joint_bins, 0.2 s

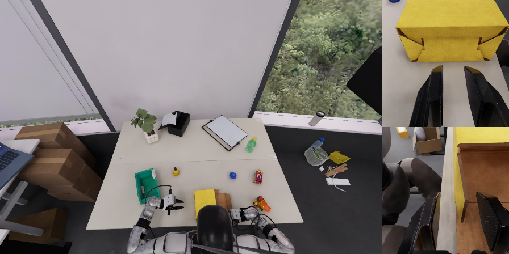R joints -5 -68 38 -8 35 -25 58, 138 -80 34, -8 93 -37, 100 8 0, 36. L joints 3 64 -1 -11 -39 -2 -72, 194 135 77, 9 -89 -44, -99 -10 1, 21. Camera -57 70 1039, 65 3 -76, 3 -100 -1

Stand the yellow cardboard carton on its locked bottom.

125 135 132 126 122 134 123 100 128 128 128 128 128 128 128 62
